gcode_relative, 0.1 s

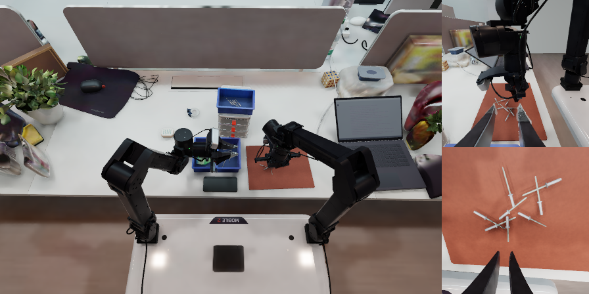R 250 -172 57, -1 0 -100, 12 -99 0, 13. L 259 -5 173, 0 -100 -1, -100 0 2, 22. Camera -155 44 937, 49 0 -87, 0 -100 0

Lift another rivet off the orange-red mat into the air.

T1 G91 G1 X0.1 Y-0.2 Z-3.7 A0.0 B0.0 C0.0 S14.1
T2 G91 G1 X0.0 Y0.0 Z0.0 A0.0 B0.0 C0.0 S22.0
